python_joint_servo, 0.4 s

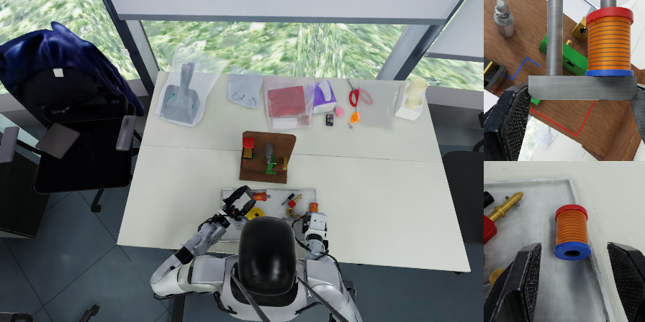R joints 22 -30 14 -46 32 28 -34, 218 -191 38, 85 -16 -50, -14 -99 8, 46. L joints 2 49 -26 -32 25 -7 11, 251 43 148, 74 -67 10, -30 -46 -83, 64. Camera -33 51 1038, 41 2 -91, 4 -100 -1
right.servo_j([0.382, -0.519, 0.248, -0.799, 0.563, 0.495, -0.601])
right.gripper.move(0.046)
left.servo_j([0.043, 0.853, -0.446, -0.552, 0.429, -0.118, 0.184])
left.gripper.move(0.064)

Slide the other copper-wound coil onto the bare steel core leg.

right.servo_j([0.209, -0.485, 0.231, -0.603, 0.584, 0.497, -0.551])
right.gripper.move(0.047)
left.gripper.move(0.050)
